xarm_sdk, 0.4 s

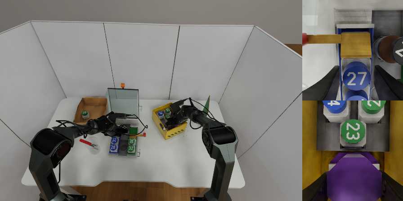R 439 -193 95, 32 18 -93, 48 -88 -1, 57. L 362 151 88, 33 -2 -94, -6 -100 0, 43. Camera -103 -45 923, 65 -1 -76, 1 -100 2
right.set_servo_cartesian([439.0, -193.1, 94.7, -179.5, -21.4, 28.8])
right.set_gripper_position(485)
left.set_servo_cartesian([361.7, 151.1, 87.6, 179.9, -19.4, -3.2])
left.set_gripper_position(364)

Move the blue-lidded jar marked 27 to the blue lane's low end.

right.set_servo_cartesian([433.7, -193.6, 82.1, -178.9, -20.0, 28.5])
right.set_gripper_position(136)
left.set_servo_cartesian([361.9, 151.8, 87.8, 179.9, -19.5, -2.9])
left.set_gripper_position(0)
